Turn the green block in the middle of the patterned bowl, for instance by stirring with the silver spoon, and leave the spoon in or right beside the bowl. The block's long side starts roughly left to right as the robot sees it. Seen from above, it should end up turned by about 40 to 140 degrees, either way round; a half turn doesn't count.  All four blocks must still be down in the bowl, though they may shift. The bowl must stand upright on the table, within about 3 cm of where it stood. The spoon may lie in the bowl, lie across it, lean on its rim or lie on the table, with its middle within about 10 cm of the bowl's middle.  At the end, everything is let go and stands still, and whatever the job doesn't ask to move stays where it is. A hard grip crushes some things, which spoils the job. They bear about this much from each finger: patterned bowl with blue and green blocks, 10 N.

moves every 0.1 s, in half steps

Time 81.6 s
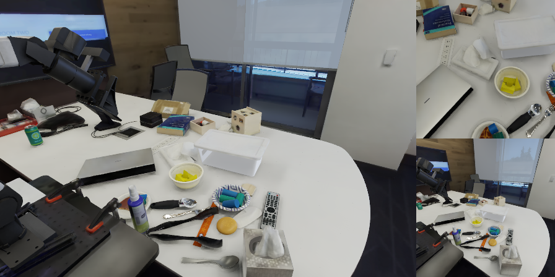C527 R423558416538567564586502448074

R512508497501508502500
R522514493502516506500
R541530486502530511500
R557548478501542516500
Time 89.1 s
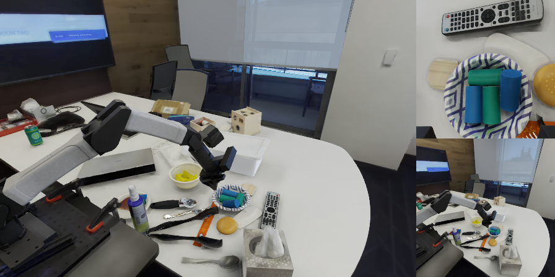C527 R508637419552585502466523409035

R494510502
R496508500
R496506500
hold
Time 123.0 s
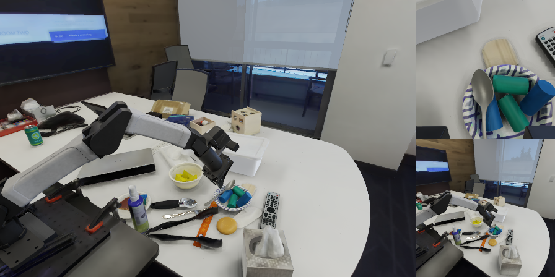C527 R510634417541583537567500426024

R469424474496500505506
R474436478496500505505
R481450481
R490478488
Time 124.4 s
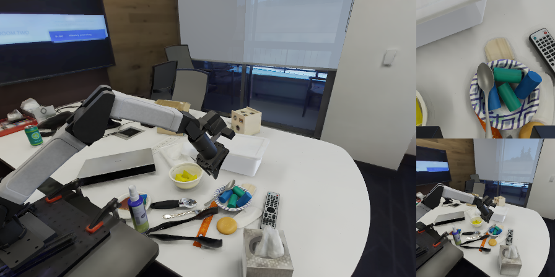C527 R505621414539585536568500426029

R499508498
R497508499
R498506501
R498506501
R498506501
R498506501
R498506501
R498506501
R498506501
R498506501
R498506501
R498506501
R498506501
R498506501
R498506501
R498506501
R498504501
R498504501
R498506501
R498504501
R498504501
R498504501
hold
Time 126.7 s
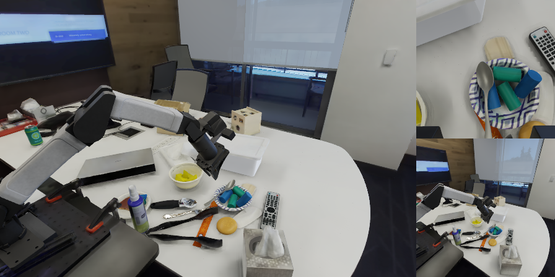C527 R505622414539585536567500426029

hold
hold
hold
hold
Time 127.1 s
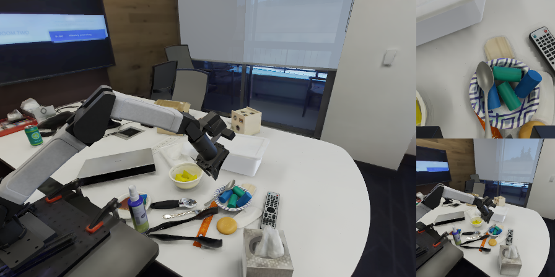C527 R505622414539585536567500426029

done
